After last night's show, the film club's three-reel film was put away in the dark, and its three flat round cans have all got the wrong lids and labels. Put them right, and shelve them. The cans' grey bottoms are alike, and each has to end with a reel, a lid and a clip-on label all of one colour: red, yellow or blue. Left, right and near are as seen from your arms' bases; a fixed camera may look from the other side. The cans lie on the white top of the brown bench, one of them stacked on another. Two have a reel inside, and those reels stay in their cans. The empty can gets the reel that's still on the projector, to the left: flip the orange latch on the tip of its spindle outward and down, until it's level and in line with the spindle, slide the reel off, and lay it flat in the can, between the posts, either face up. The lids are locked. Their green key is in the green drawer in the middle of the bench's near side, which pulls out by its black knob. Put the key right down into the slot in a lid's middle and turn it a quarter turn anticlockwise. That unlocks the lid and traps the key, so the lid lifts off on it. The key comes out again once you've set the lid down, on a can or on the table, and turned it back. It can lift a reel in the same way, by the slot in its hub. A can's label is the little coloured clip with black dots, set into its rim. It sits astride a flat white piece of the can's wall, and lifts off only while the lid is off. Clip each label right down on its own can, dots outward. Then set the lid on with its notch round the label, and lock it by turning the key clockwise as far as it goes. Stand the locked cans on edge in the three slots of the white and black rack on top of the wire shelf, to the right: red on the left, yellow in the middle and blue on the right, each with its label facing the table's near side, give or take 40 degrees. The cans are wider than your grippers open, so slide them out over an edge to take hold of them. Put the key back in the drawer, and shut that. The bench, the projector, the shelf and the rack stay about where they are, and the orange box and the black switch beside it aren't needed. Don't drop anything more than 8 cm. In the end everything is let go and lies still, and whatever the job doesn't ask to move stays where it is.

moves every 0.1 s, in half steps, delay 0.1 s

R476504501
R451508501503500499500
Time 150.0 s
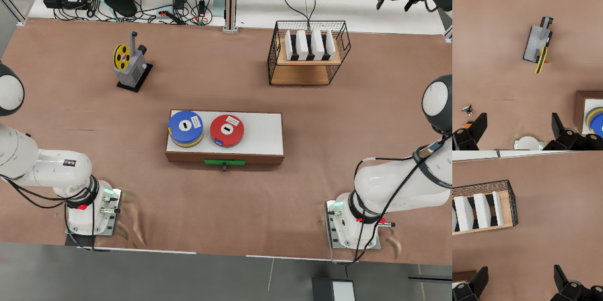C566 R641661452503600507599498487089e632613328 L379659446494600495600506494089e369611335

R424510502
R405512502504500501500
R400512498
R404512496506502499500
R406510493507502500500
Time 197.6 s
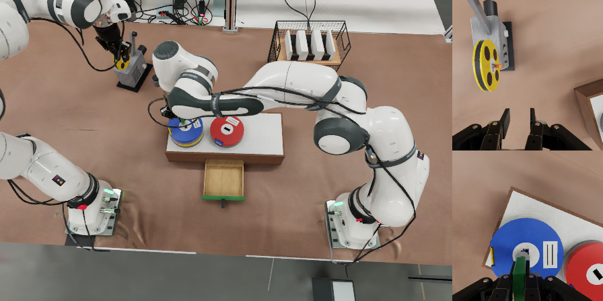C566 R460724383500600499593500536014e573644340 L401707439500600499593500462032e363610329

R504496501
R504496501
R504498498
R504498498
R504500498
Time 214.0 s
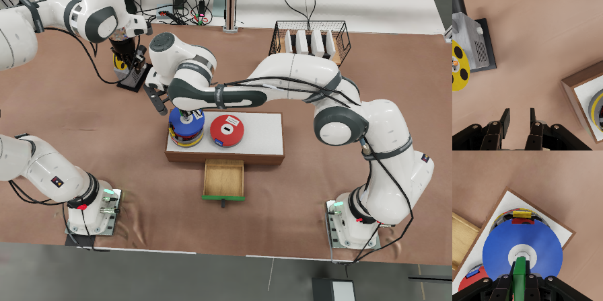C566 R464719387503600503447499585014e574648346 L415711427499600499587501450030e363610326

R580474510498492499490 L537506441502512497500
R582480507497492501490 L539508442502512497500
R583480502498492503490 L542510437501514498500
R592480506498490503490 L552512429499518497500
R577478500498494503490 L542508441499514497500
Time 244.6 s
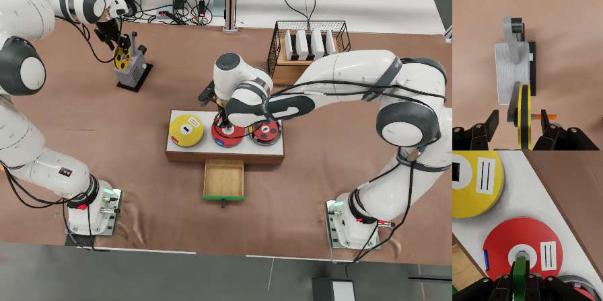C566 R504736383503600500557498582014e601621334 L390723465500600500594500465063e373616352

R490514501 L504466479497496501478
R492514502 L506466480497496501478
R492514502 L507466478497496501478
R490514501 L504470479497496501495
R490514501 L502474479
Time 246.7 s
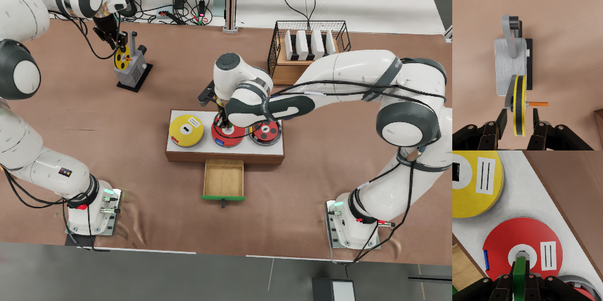C566 R504736383503600500557498582014e601621334 L391716461500600499594500467040e372615348

R490514501 L499502504
R490514501 L502502504
R490514501 L502502504
R490514501 L502502504
R490514501 L501502503
R490514501
R490514501
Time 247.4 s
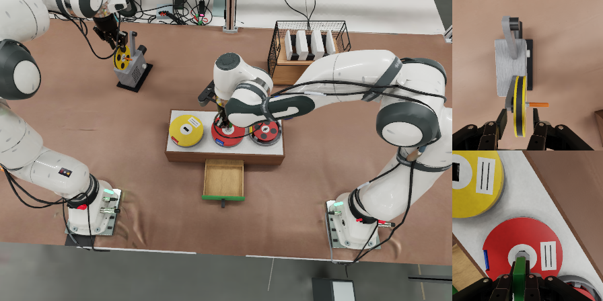C566 R504736383503600500557498582014e601621334 L391716462500600499594500466040e372615348

R492512502496530499490 L499502502500500500460
R493512500496558499490 L499502502500500500460
R493512500496584499490 L499500502500500500460
R494512498494600501490 L499500502500500500477
R495512497493608503490 L499500502500500500485
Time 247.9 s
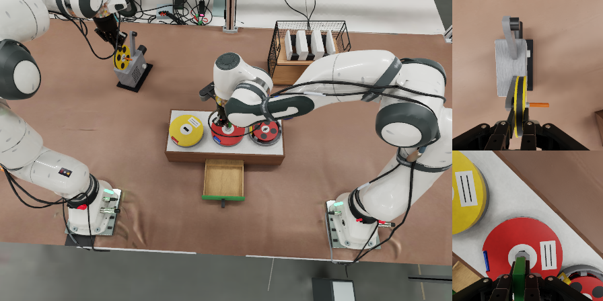C566 R504736384504600500579497562014e600621334 L391717462500600499594500466016e372615348

R497512493493610503490 L499500502500500500485
R501512491493610503490 L499500502500500500485
R502510489494612501490
R506510487494578501490 L518500495
R509510487494544501490 L534500489
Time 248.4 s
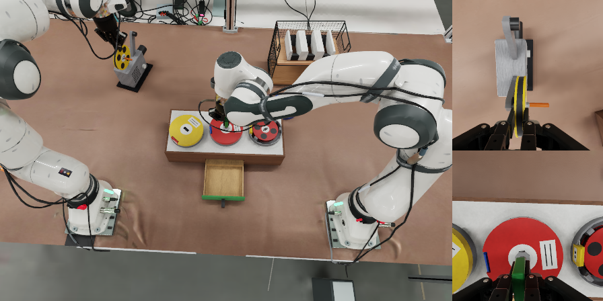C566 R502736384501600498600499496014e600621333 L391717462500600499594500466016e372615348

R512510486494520501490 L553500482
R512510486494510501490 L566498477
R512510486494506501490 L571498473
R512510486494504501490 L573496469
R512510486496504499490 L579496464
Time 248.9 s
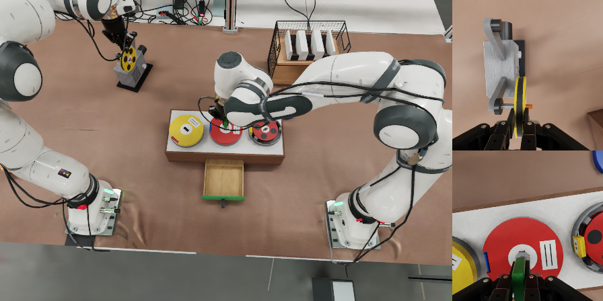C566 R502736385500600498599500484014e600621333 L399717460499600499594501467016e373615348

R512510486 L586494461
R512510486 L564472447
R512510486 L540450433
R513510484 L512442436
R513510484 L476426431
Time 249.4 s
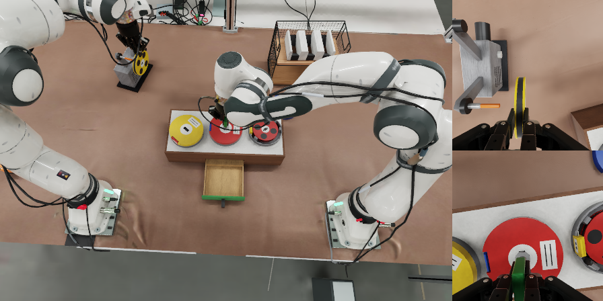C566 R502736385500600498599500483014e600621333 L413716454499600499594500466016e375614345

R513510484 L454420429
R513510484 L444420429
R513510484 L452436439
R513510484 L457446445
R513510484 L464456450
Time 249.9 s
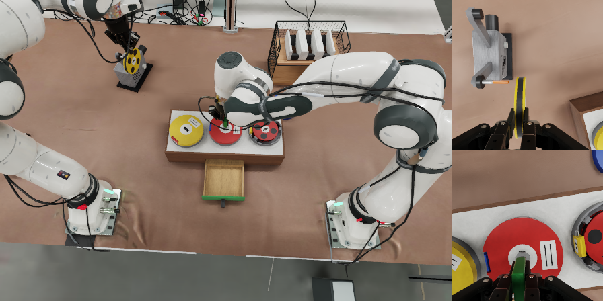C566 R502736385500600498599500483014e600621333 L407705447500600500595500468015e370611335

R513510484 L466462453
R513510484 L468464457
R513510484 L473466461
R513510484 L477468463498506499490
R512510486 L477470466498506499490
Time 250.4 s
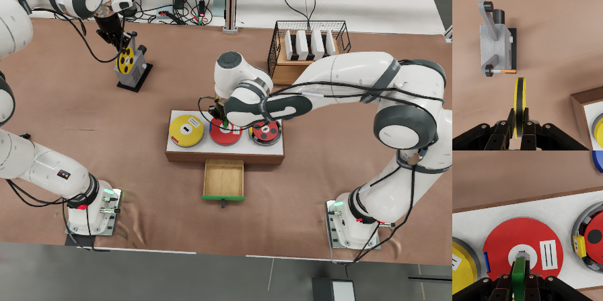C566 R502736385500600498599500483014e600621333 L403700443499600500595501469015e367610330

R512510486 L477472466498506499490
R513510484 L477472466498506499490
R513510484 L479472467498508499490
R513510484 L482476469498508499490
R512510486 L486480471498508499490
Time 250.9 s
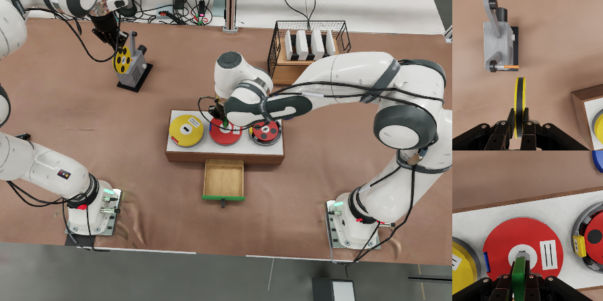C566 R502736385500600498599500483014e600621333 L400697441500600500595500469015e366610328

R513510484 L489482473497506501490
R513510484 L491484474497506501490
R513510484 L489484476497506501490
R512510486 L491484477498506499490
R513510484 L492486480
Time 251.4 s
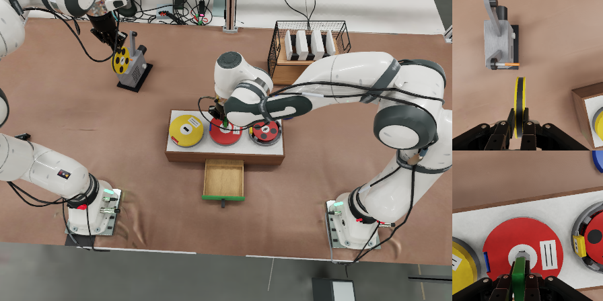C566 R502736385500600498599500483014e600621333 L400697440499600500595501468015e366610326

R513510484 L496490485
R512510486 L499496490
R512510486 L503500495
R512510486 L506504499
R512510486 L503504502
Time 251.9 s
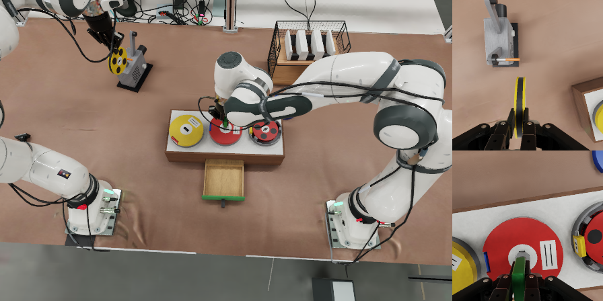C566 R502736385500600498599500483014e600621333 L398695437500600500594500467015e364610323

R513510484 L502502504
R513510484 L501502506
R513510484 L504500505
R512510486 L504500505
R512510486 L504500505
R512510486 L504500505
R513510484 L504500505
R513510484 L504500505
R513510484 L504500505
R512510486 L504500505
R512510486 L504500505
R513510484 L504500505
R513510484 L504500505
R513510484496460499490 L504500505
R514510486494418498490 L504502505
R514510486494384498490 L502502504
R514510486494368498490 L502502504
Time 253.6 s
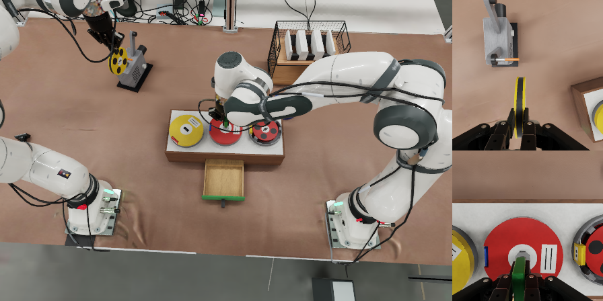C566 R502736385500600498600500506014e600621333 L399695437500600500594500467015e365610324

R514510486495362497490
R515512488496360495490
R515512488497358493490
R514512490498356492490
R514512493497356491490
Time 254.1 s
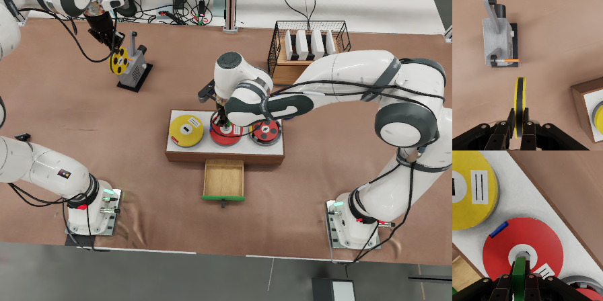C566 R502736384501600500558500581014e600621334 L399695438500600500594500467015e365610324

R513512494497356491490
R515512496497400491490
R515512496496442492490
R513512494496472492490
R512512496496484492490
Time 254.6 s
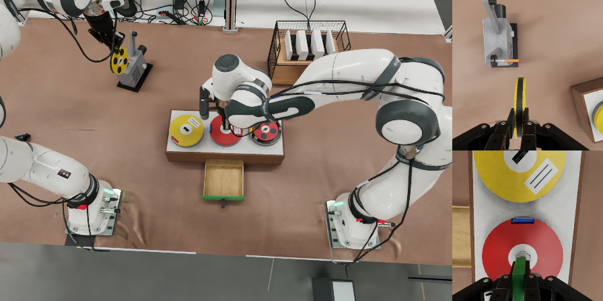C566 R503736384501600503497497600014e601621335 L399695438500600500594500467015e365610324

R512512496496488492490
R512512496496490492490
R511512498494492494490
R511512498494494494490
R511512498494494494490
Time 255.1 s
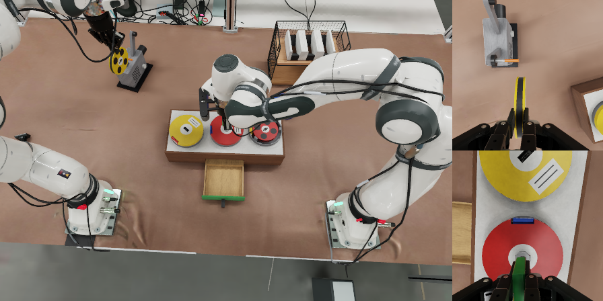C566 R503736383502600503493498600014e601622335 L399695438500600500594500467015e365610324

R511512498494496494490
R511512498496496495490
R508488498496496495490
R506462499496498495490
R502430516495500497490
R495398533
R493408560
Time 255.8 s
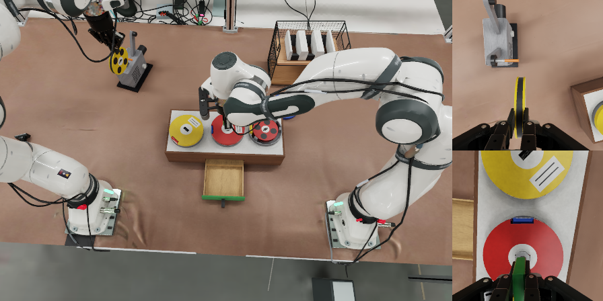C566 R504733384505600502492499600014e601622336 L399695438500600500594500467015e365610324

R498430578
R502458588
R500480565
R497492570
R492494577
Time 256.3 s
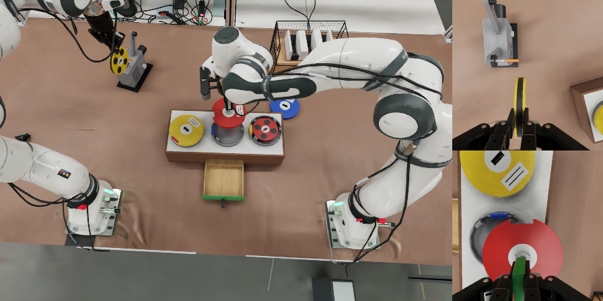C566 R505725398504600502493498600014e601623339 L399695438500600500594500467015e365610324

R493490589497500501490
R493486575
R495488580
R497490584
R497492594
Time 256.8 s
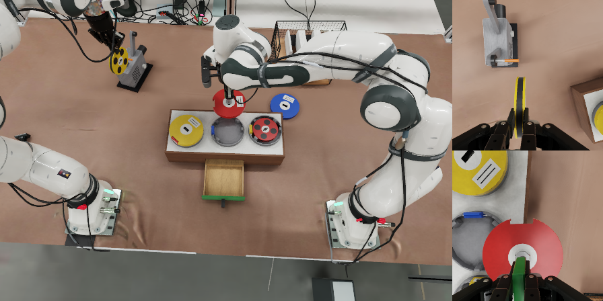C566 R505726411504600501494500600014e599628346 L399695438500600500594500467015e365610324

R495490576
R495502576
R496512579
R497520587
R497512570
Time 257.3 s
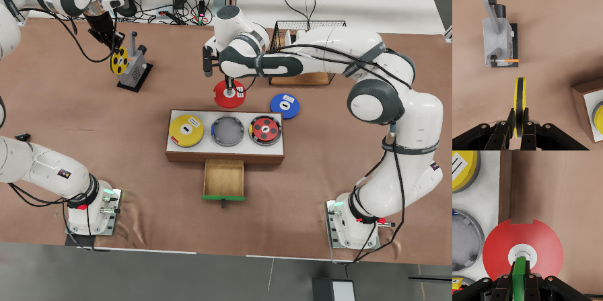C566 R506730425504600501494500600014e596635354 L399695438500600500594500467015e365610324

R495528559
R493542550
R493550546
R492562538
R489570531
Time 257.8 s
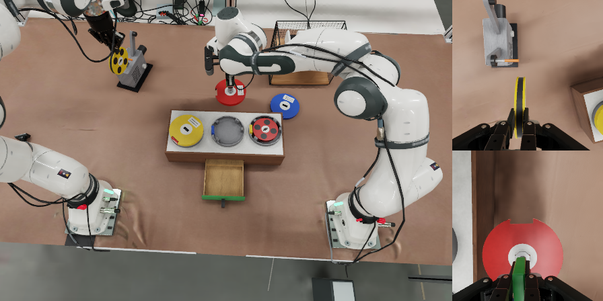C566 R507740433505600499495501600014e593643360 L399695438500600500594500467015e365610324

R487562523
R488564518
R489560517
R490556515
R491534513
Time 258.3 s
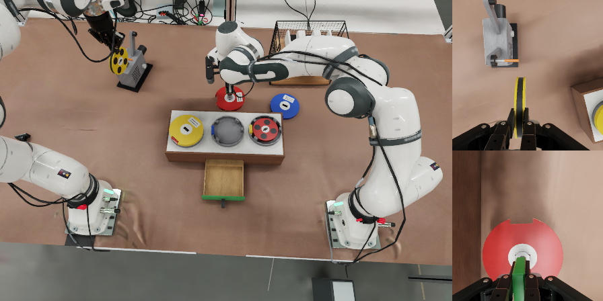C566 R507756435505600498494502600014e591650365 L399695438500600500594500467015e365610324

R491526511
R491518511
R491514511
R492514512
R492506512
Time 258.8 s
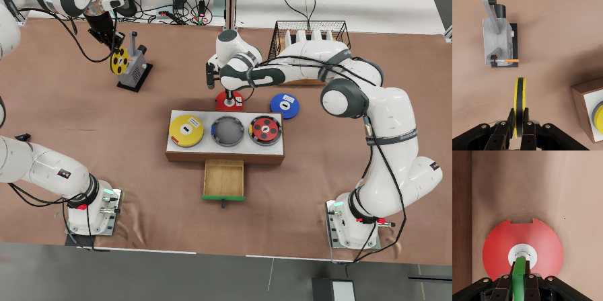C566 R507765435505600498493502600014e590654367 L399695438500600500594500467015e365610324

R492504512
R492502512
R492508512
R492514512
R492520512
R492520512
R492520512
R492520512
R492520512
R492520512
R492520512
R492520512
R492520512
R492520512
R496518507504510505490
R497516501504518508490
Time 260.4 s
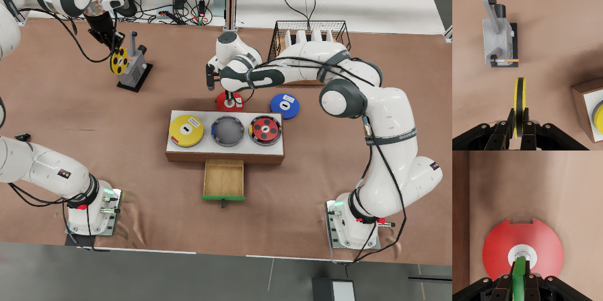C566 R507766435505600498493502600014e590655367 L399695438500600500594500467015e365610324

R501512496505526511490
R503512495503522509490
R507512493503552507490
R507512493501584506490
R506512494499610504490
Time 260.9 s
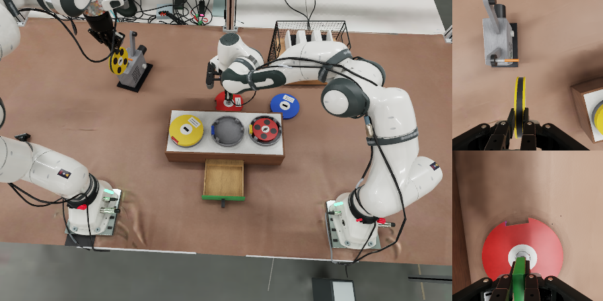C566 R506766436502600501513499599014e590653366 L399695438500600500594500467015e365610324

R504512493501620503490
R504512493501622503490
R504512493501624503490
R504512493501624503490
R504512493499626504490
